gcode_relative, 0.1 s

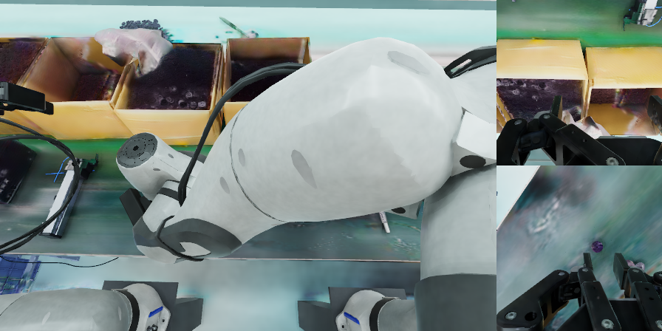R 256 193 58, 0 0 -100, 79 61 0, 28. L 346 427 380, 46 0 -89, -2 100 -1, 88. Camera 67 13 713, 46 1 -89, 3 -100 0

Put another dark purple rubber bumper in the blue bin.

T1 G91 G1 X0.0 Y-0.2 Z-9.5 A0.0 B0.0 C0.0 S27.5
